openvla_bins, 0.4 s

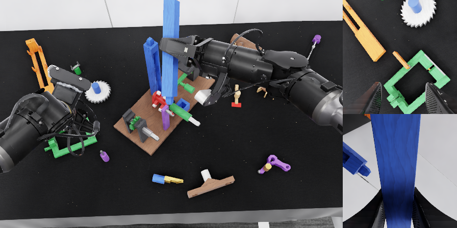R 0 -129 547, -87 -32 38, -42 10 -90, 24. L -241 3 650, -22 2 97, 89 41 20, 46. Camera 704, -2 -47 -88

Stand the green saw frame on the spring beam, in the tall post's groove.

128 128 128 128 128 128 0 118 133 132 125 126 72 118
